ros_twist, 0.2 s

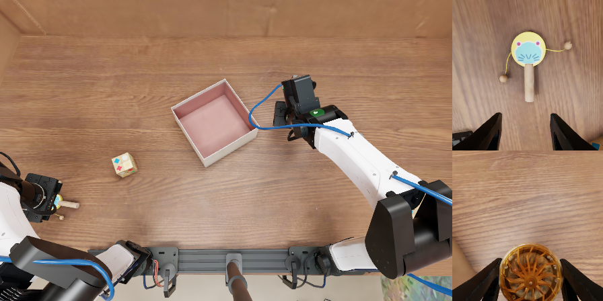R 404 -158 107, 53 -5 -85, -8 -100 1, 51. L 149 470 104, 2 16 -99, 98 -19 -1, 42. Camera 63 35 791, 31 -2 -95, 0 -100 2

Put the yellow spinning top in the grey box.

right_twist: {linear: {x: 0.014, y: 0.050, z: 0.029}, angular: {x: -0.03, y: -0.03, z: -0.06}}
right_gripper: {position: 0.034}
left_twist: {linear: {x: 0.000, y: 0.000, z: 0.000}, angular: {x: 0.00, y: 0.00, z: 0.00}}
left_gripper: {position: 0.042}
